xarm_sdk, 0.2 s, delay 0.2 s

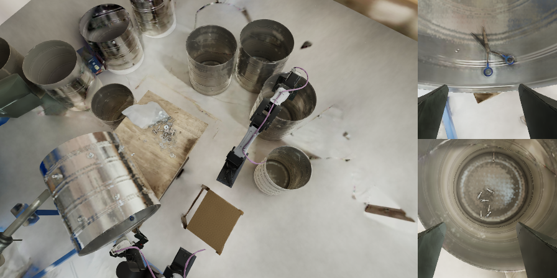R -73 -861 43, -2 -65 -76, -100 3 0, 86. L 269 244 174, 83 -44 -35, -47 -88 -1, 86. Camera -9 -16 1324, 14 -27 -95, -88 -48 0
right.set_servo_cartesian([-73.2, -861.3, 42.9, 180.0, -40.2, -91.6])
right.set_gripper_position(837)
left.set_servo_cartesian([269.2, 244.0, 174.5, -177.7, -69.5, -30.1])
left.set_gripper_position(837)

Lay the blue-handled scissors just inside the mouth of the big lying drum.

right.set_servo_cartesian([-73.1, -861.6, 43.0, 179.9, -40.2, -91.6])
right.set_gripper_position(847)
left.set_servo_cartesian([264.4, 243.8, 160.7, -181.0, -67.8, -27.0])
left.set_gripper_position(846)
